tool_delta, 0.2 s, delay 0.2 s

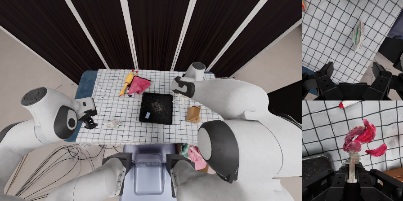R 261 745 373, 1 100 -2, 96 -1 -29, 10. L -343 589 124, 0 100 0, 44 0 -90, 75. Camera 852, 0 92 38, 100 0 0

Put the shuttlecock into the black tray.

R446440493502501518501 L500500500500500500501
